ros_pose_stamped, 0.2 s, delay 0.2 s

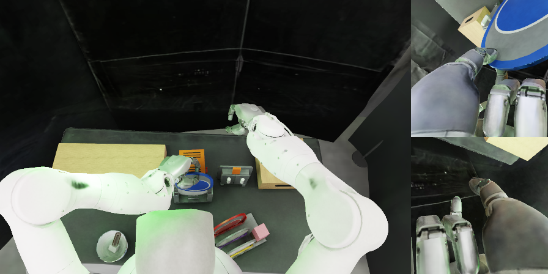R 579 -126 345, 17 38 -91, -97 23 -9, 27, tips -48 -77 198, -45 -111 197, -26 -78 97, -6 -80 91, 13 -86 80. L 419 -24 267, 10 -51 -85, 99 13 4, 4, tips -39 89 189, -40 101 189, -25 78 97, -4 81 92, 15 85 82. Camera 48 -43 1220, 48 0 -88, 4 -100 2
right_pose: {position: {x: 0.5793, y: -0.1260, z: 0.3454}, orientation: {x: -0.613, y: 0.760, z: 0.096, w: 0.191}}
right_gripper: {position: 0.0266}
right_thumb: {thumb_x: -0.0475, thumb_y: -0.0767, thumb_z: 0.1977}
right_index: {index_x: -0.0448, index_y: -0.1109, index_z: 0.1969}
right_middle: {middle_x: -0.0256, middle_y: -0.0775, middle_z: 0.0966}
right_ring: {ring_x: -0.0056, ring_y: -0.0804, ring_z: 0.0905}
right_little: {little_x: 0.0129, little_y: -0.0865, little_z: 0.0804}
left_pose: {position: {x: 0.4187, y: -0.0243, z: 0.2670}, orientation: {x: 0.637, y: 0.722, z: -0.165, w: 0.216}}
left_gripper: {position: 0.0043}
left_thumb: {thumb_x: -0.0393, thumb_y: 0.0893, thumb_z: 0.1890}
left_index: {index_x: -0.0403, index_y: 0.1007, index_z: 0.1892}
left_middle: {middle_x: -0.0247, middle_y: 0.0784, middle_z: 0.0973}
left_ring: {ring_x: -0.0038, ring_y: 0.0806, ring_z: 0.0925}
left_little: {little_x: 0.0148, little_y: 0.0855, little_z: 0.0818}

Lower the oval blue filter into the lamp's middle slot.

right_pose: {position: {x: 0.5793, y: -0.1261, z: 0.3454}, orientation: {x: -0.613, y: 0.760, z: 0.097, w: 0.191}}
right_gripper: {position: 0.0287}
right_thumb: {thumb_x: -0.0474, thumb_y: -0.0770, thumb_z: 0.1976}
right_index: {index_x: -0.0446, index_y: -0.1104, index_z: 0.1967}
left_pose: {position: {x: 0.4170, y: -0.0233, z: 0.2641}, orientation: {x: 0.634, y: 0.727, z: -0.151, w: 0.216}}
left_gripper: {position: 0.0000}
left_thumb: {thumb_x: -0.0394, thumb_y: 0.0891, thumb_z: 0.1892}
left_index: {index_x: -0.0405, index_y: 0.1015, index_z: 0.1896}
